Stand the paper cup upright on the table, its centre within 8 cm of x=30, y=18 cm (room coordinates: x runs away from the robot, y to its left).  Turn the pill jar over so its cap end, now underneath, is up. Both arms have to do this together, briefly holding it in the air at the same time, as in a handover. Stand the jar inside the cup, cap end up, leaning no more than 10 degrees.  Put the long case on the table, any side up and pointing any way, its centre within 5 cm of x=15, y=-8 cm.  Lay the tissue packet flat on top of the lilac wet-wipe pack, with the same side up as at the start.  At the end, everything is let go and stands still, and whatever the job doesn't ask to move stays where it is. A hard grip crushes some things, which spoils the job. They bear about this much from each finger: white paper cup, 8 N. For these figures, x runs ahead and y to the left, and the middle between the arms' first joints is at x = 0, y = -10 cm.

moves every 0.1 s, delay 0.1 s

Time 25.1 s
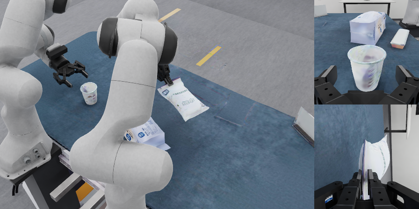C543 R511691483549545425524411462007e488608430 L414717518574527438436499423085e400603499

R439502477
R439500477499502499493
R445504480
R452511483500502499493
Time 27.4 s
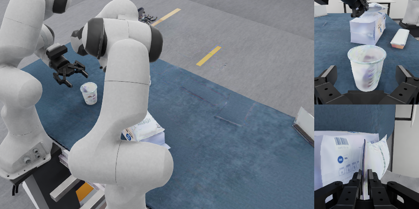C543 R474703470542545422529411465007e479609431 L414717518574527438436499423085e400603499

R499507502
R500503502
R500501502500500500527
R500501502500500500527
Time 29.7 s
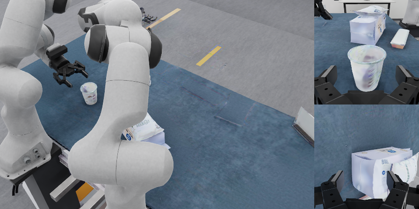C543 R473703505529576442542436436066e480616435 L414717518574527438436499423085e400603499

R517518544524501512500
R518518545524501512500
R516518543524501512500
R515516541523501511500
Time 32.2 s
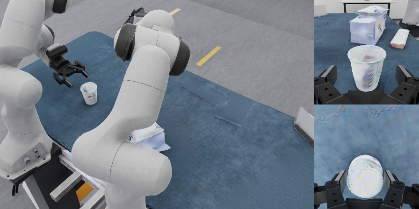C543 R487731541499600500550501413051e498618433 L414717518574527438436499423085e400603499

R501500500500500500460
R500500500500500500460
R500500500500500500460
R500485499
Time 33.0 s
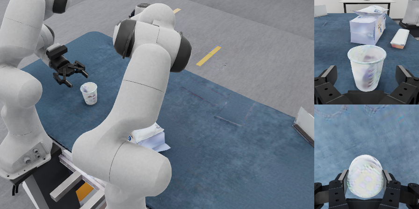C543 R485720539490599497545502411047e500613430 L414717518574527438436499423085e400603499

R498486483492509526490
R491484483492509526490
R492484484492509526490
R495485482492509526490 L504488500499496499490
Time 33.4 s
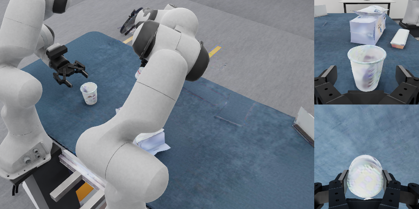C543 R484714531452587490530506405047e513615426 L414717518574527438436499423085e400602499

R495484482492509527490 L507477500497493498490
R494483483492509526490 L517461498496487496494
R494484483492509526490 L524454497495483495500
R495484483493509526490 L544467493493480494500
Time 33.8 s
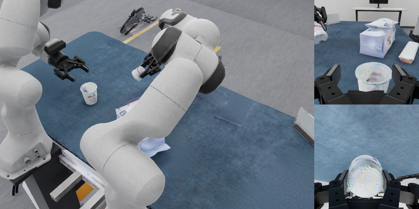C543 R482707524421560489515502401047e525620422 L419705518583520448448498415075e398596494

R494483483493509526490 L558483491493480495500
R495483483492509526490 L567497491493480495500e503483477
R495483483492509526490 L567495492494480495500e503484477
R496486485493508521490 L554493495494482496500
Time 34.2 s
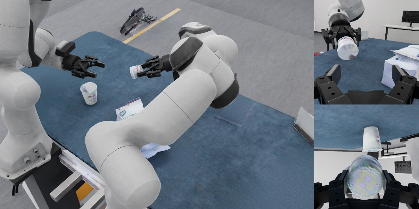C543 R480700517403524497502492400047e535625415 L443698515596508474474492404075e398586483

R497488487495507517490 L548495494495485496500
R496491494497504510490 L534498497497490497500
R497496497499502505490 L522500499498494499500
R498497499499501503490 L509498501499496499500
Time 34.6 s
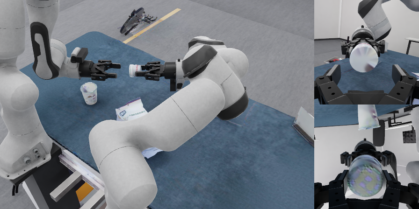C543 R480696513400503504495485401047e541629410 L461696513600502492492486401075e400583476

R499496498499501504490 L507497500
R500498497 L504499498
L502499500
hold
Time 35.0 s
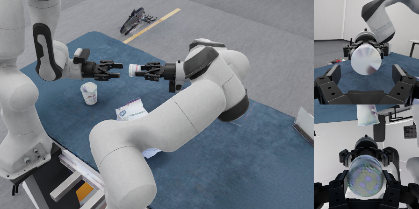C543 R479696512400499505495484401047e542630409 L463696513600501495495486401075e401583476

hold
hold
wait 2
L510498500
L521497500
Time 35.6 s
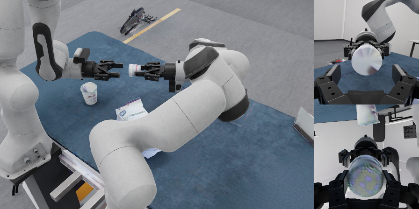C543 R479696512400499505495484401047e542630409 L463695513600501495495486401075e401583475

L524498500500500500460
L520500500500500501460
L508501501500499500460
L502500501500499500460
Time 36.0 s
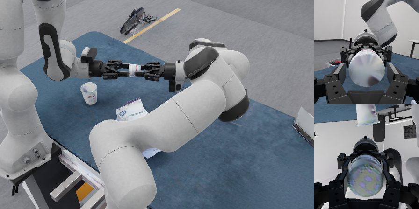C543 R479696512400500505495484401047e542629409 L471695513600501495495486401056e402582473

L500500500500500500460
L500500501500500500460
L500500501500500500460
hold
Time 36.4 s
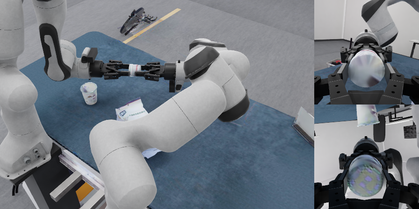C543 R479696512400500505495484401047e542629409 L471695513600501495495485401053e403582473

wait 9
R500500500500500500521
R500500500500500500521
R500500500500500500521
R501501501500500500515
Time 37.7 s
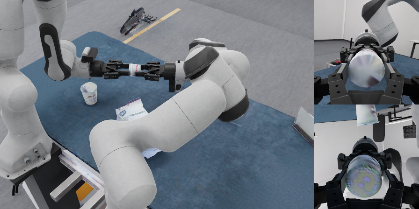C543 R479695512400499505496484401057e542629409 L471694513600501495495486401052e403582473

R502501502500501499507 L500500497
R502501501 L500500498
L500499499
hold
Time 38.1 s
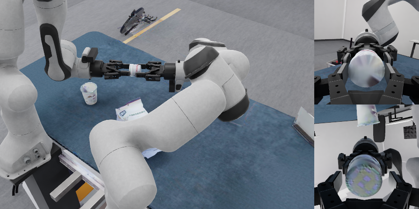C543 R479695512400500505495484401068e542629409 L472695513600501495495485401052e403582473

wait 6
R511500500
R522500499
R533499498 L487500500
R534500498 L474500501500500501490
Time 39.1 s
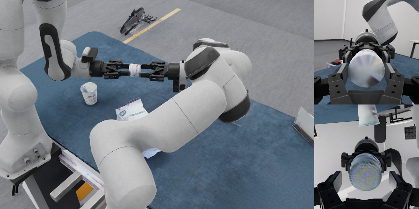C543 R485695512400500506494484401068e543630409 L471695513600501495495485401052e402581472

R523501499 L467501503501500512490
R513501500 L473501503501500523490
R503501500 L479498503501500529490
L478499501501500528490
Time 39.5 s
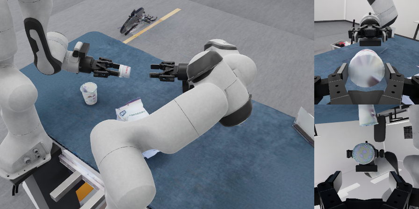C543 R494695511400500506494484401068e544632408 L459696514597524495499486401052e391576463

L475505501501500527490
L477504499501500527490
L478503497500500527490
L477502496500500527490
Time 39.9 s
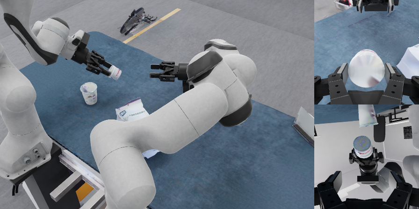C543 R494695511400500506494484401068e544632408 L448697515579561496504489401052e375571444

L475503495500500527490
L474502493501500528490
L474502492501500528490
L474502493500499528490
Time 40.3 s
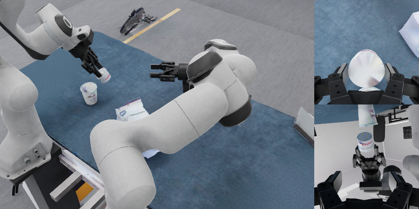C543 R494695511400500505495484401068e544632408 L438699513548587498508493401052e371571432

L474502493500499528490
L474502493500499528490
L481500495501499521490
L486500497500500515490
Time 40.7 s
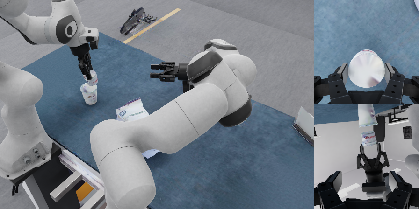C543 R494695511400500505495484401068e544632408 L427699510511599499510498401052e376572422

L492500498499500508490
L495500499499499506490
hold
L500501499
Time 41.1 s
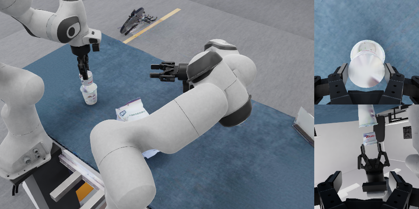C543 R494695511400500505495484401068e544632408 L424699509499600499511499401052e379572420

L500501499
hold
L501510499
L503518500
L503526500
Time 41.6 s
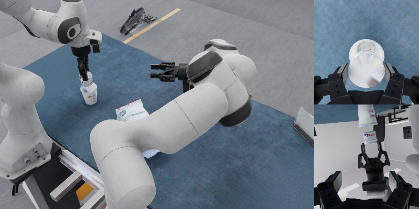C543 R494695511400500505495484401068e544632408 L424701509499600498511498401052e380572423

L501527500
L500522500
L500516500
L500511500
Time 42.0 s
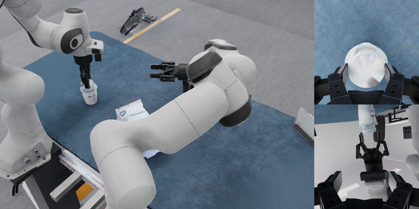C543 R494695511400500505495484401068e544632408 L425711509499600498511498401052e384570433

L499510500
L500507500
L500502501
L500499501501500500516
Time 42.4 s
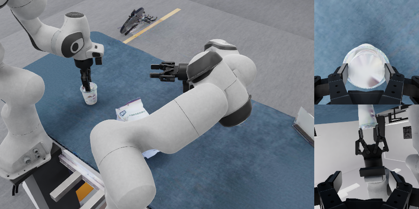C543 R494695511400500505495484401068e544632408 L425715509499600498511498401052e386570437

L500499500501500500516
L499500499501501500516
L499499499500500500508
L500499499
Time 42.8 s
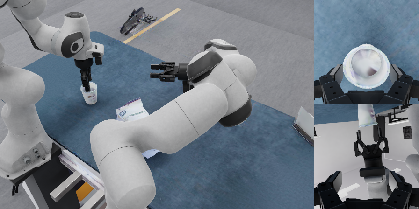C543 R494695511400500505495484401068e544632408 L425715509499600499511499401068e386570436

hold
hold
hold
L500489500
L500478500
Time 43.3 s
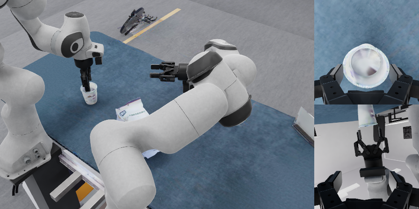C543 R494695511400500505495484401068e544632408 L425714509499600499511499401068e385571434

L500460500500501500518
L500453499500501500518
L500455499500500500513
L499463499
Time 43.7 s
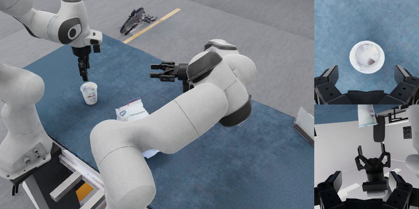C543 R494695511400500505495484401068e544632408 L425698509499600500510500401083e380572420

L499478499
L500486500
L499496500
hold
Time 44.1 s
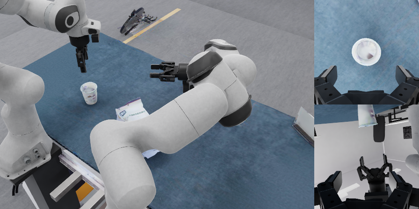C543 R494695511400500505495484401068e544632408 L425688509499600499511499401085e377574412

hold
hold
hold
hold
